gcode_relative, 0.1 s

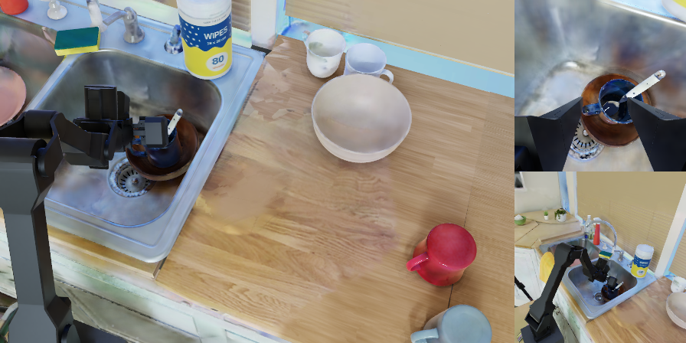R 480 142 -25, 69 16 -71, 30 -95 8, 53. Camera -33 -339 898, 47 18 -86, 36 -93 0

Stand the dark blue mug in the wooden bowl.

G91 G1 X-5.4 Y-1.4 Z13.4 A-0.1 B0.1 C0.0 S50.5
